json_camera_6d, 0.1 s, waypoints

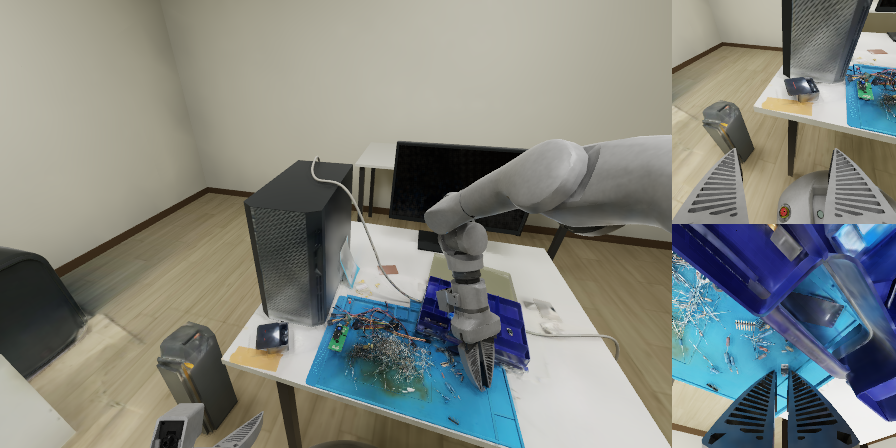R 332 360 619, 17 98 5, 94 -17 30, 15. L -207 370 511, -2 19 98, 100 0 2, 119. Base. Camera 641, 0 -87 -50
{"right": {"position": [0.332, 0.360, 0.619], "rotation": [-0.307, 0.002, 0.952, 0.937, -0.175, 0.303], "gripper": 0.015}, "left": {"position": [-0.207, 0.370, 0.511], "rotation": [-0.002, -0.983, 0.186, 1.000, 0.002, 0.020], "gripper": 0.119}, "base": [0.000, 0.000, 0.000]}

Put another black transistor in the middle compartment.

{"right": {"position": [0.334, 0.360, 0.622], "rotation": [-0.305, 0.001, 0.952, 0.937, -0.179, 0.300], "gripper": 0.007}, "left": {"position": [-0.208, 0.370, 0.511], "rotation": [-0.002, -0.983, 0.185, 1.000, 0.002, 0.020], "gripper": 0.119}, "base": [0.000, 0.000, -0.001]}
